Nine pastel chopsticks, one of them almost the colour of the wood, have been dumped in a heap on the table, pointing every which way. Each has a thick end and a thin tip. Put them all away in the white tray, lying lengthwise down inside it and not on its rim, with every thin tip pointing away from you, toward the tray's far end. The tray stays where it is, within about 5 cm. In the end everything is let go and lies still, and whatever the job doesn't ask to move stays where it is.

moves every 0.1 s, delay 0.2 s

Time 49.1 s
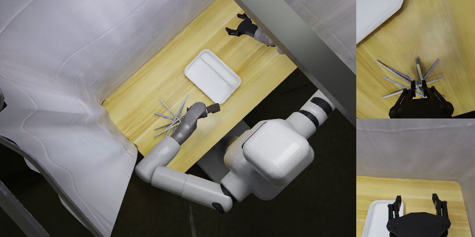C588 R559782369439558554565497576072e672765308 L515845266496600500536501407016e473754208

L493507494499497500500
L495508494499497500500
L496507495
L496507495499497500500
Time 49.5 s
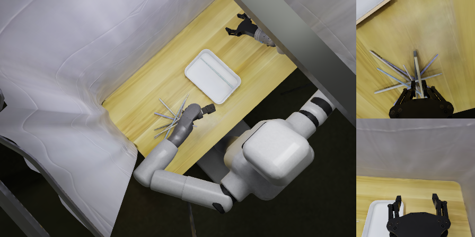C588 R559782369439558554565497576072e672765308 L512847264496600499540501408016e472754205

L496507495
L496506495499498500500
L496505496499498499500
L498504498
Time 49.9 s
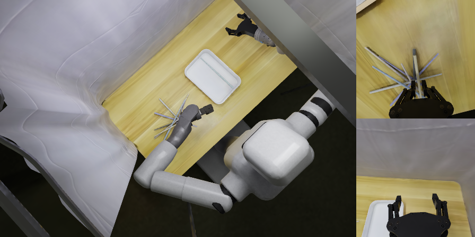C588 R559782369439558554565497576072e672765308 L510849263496600498543500410016e472755204

L499502499
hold
hold
L501510501501498500500
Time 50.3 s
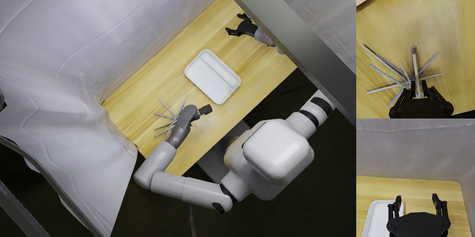C588 R559782369439558554565497576072e672765308 L510850262497600498544499410016e473757203

L501519503501496500500
L502520500500497500500
L502515500
L501510500
L500507500
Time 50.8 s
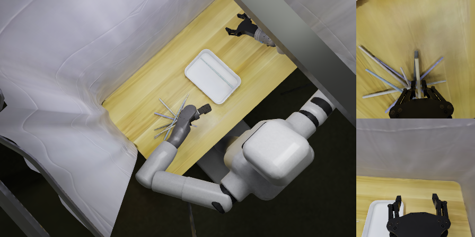C588 R559782369439558554565497576072e672765308 L510856263497600498547500412016e474760203

L500504500500500500495
L500503500500500500495
L501502500500500500485
L501501500500500500488
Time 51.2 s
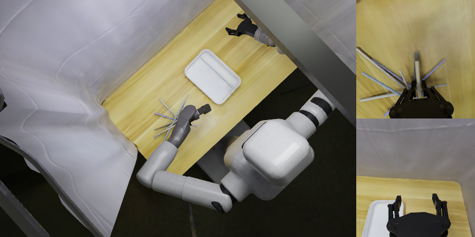C588 R559782369439558554565497576072e672765308 L510858263497600498548500412010e474761203

L500491500500500500493
L500481500500500500493
L500465501502501498493
L500456502503501496493
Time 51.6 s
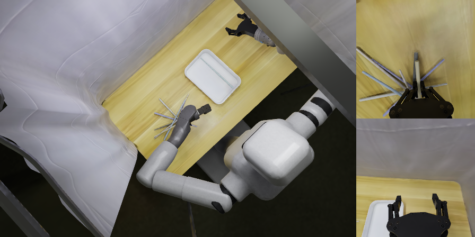C588 R559782369439558554565497576072e672765308 L510855262497600498548499412007e473760202

L499471503502500498493
L499490502
L501499499
L502500499
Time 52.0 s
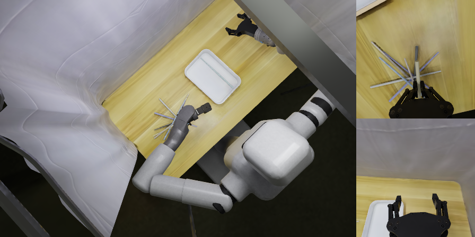C588 R559782369439558554565497576072e672765308 L509844263500600500548500412007e471754200

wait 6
L508499508502505501493
L516499516504511502493
L523499523505515502493
L525499525506516502493
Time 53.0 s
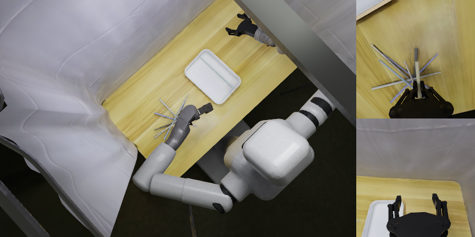C588 R559782369439558554565497576072e672765308 L514844267499600503539503408007e472754204

L516500519505511501493
L516500518504511501493
L520500524505514501493
L518499520505512501493
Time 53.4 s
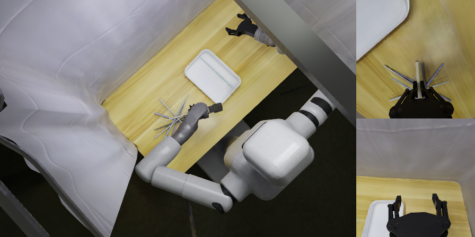C588 R559782369439558554565497576072e672765308 L523844275498599510520510403007e475754212

L516499520505511501493
L521500524506514501493
L517500520505511500493
L517500519504511500493
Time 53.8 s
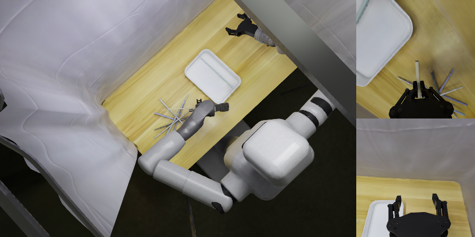C588 R559782369439558554565497576072e672765308 L531844283500598518502518402007e478754219

L521499525506514500493
L518499520505512500493
L516500519504511500493
L520500524505514499493
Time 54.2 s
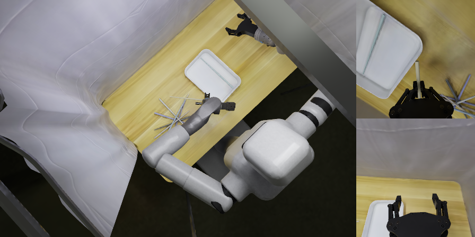C588 R559782369439558554565497576072e672765308 L538843290504597523487523404007e481754225

L518499521504511499493
L517499521502511500493
L522499525502515500493
L518499522502512500493
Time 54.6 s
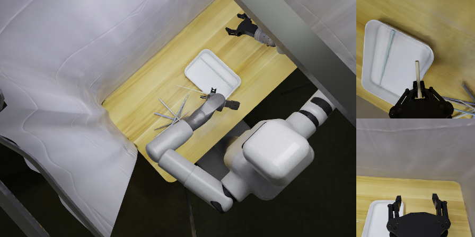C588 R559782369439558554565497576072e672765308 L546843298510596526471528409007e485754230

L517500521501511500493
L521500524501514500493
L518499522501512500493
L517500522501512500493
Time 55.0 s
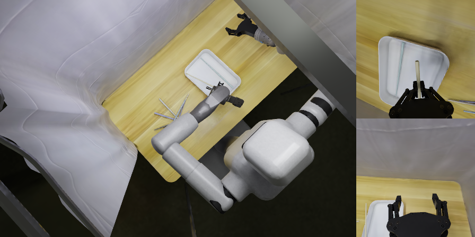C588 R559782369439558554565497576072e672765308 L556843307516595525453530417007e491753237

L521502526501514500493e522509515
L518502522501512500493e519512512
L512515512500506499493
L505525508500503500493
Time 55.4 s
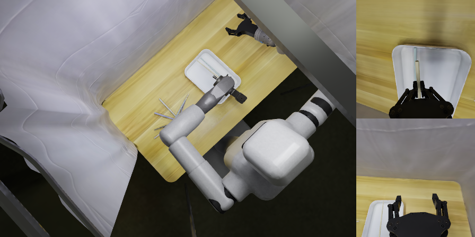C588 R559782369439558554565497576072e672765308 L563844316520595523438530428007e498755243

L504527504
L503522503500502499493e508520498
L502514502e505518496
L501512500
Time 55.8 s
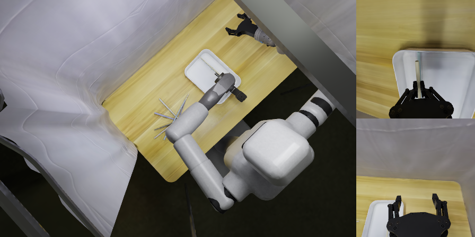C588 R559782369439558554565497576072e672765308 L565853318521595522435531431007e503761245

L499511501
L500510501
L500509500
L500508500e503514495
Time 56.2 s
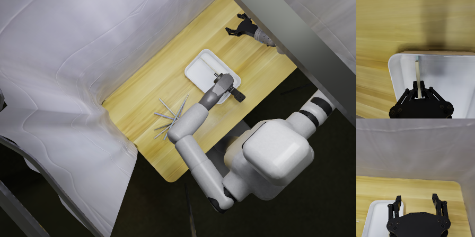C588 R559782369439558554565497576072e672765308 L565857318522595522435531430007e505765244

L500509500e503515494
L501509499
L499506501
L500503501500500500514
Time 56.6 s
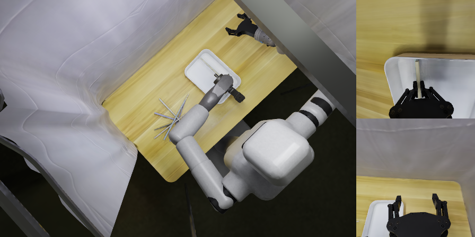C588 R559782369439558554565497576072e672765308 L565860318522595522435531430007e506769243

L500501501500500500509
L500501500500500500507
hold
hold
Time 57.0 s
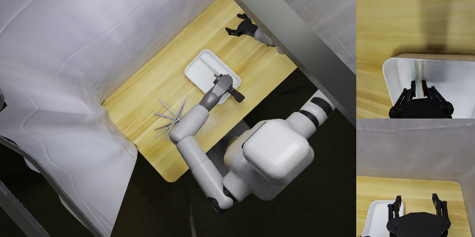C588 R559782369439558554565497576072e672765308 L566861318522595522435531430016e506769243

hold
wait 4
L499482500
L499465500
L491454495501504501500
